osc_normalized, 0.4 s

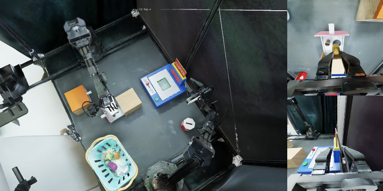R 381 -89 201, 2 100 0, 100 -2 0, 29. L -44 26 98, 0 -2 -100, -6 100 -2, 18. Camera -33 -301 1193, 15 26 -95, 86 -50 0

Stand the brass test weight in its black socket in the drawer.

[0.000, 0.000, 0.000, 0.000, 0.000, 0.000, 0.01, 0.002, 0.000, 0.001, 0.000, 0.000, 0.000, 0.62]
